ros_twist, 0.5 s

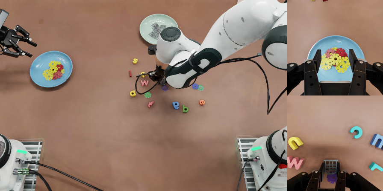R 348 -107 18, 2 1 -100, 15 -99 0, 30. L 429 456 163, -17 -77 -62, -98 22 0, 53. Camera -214 -5 1083, 42 -1 -91, -2 -100 0

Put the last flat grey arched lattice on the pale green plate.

right_twist: {linear: {x: 0.119, y: 0.016, z: 0.076}, angular: {x: 0.02, y: -0.01, z: -0.01}}
right_gripper: {position: 0.000}
left_twist: {linear: {x: 0.000, y: 0.000, z: 0.000}, angular: {x: 0.00, y: 0.00, z: 0.00}}
left_gripper: {position: 0.053}
